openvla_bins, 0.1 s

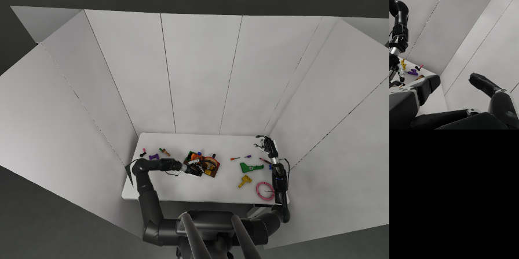R 390 73 1027, -96 -27 6, 27 -96 9, 37, tips -9 121 178, -7 180 178, -9 119 109, -35 125 113, -59 129 105. L 49 234 1203, 68 -64 37, 42 75 51, 2, tips 5 139 175, 6 162 174, 12 121 112, 39 124 115, 64 129 106. Camera 1200, 1 -64 -77

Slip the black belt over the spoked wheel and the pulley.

128 128 128 128 128 128 99 128 128 128 128 128 128 128 128 128 128 128 128 128 128 128 129 126 129 126 128 128 1 128 128 128 128 128 128 128 128 128 128 128 128 128 128 128
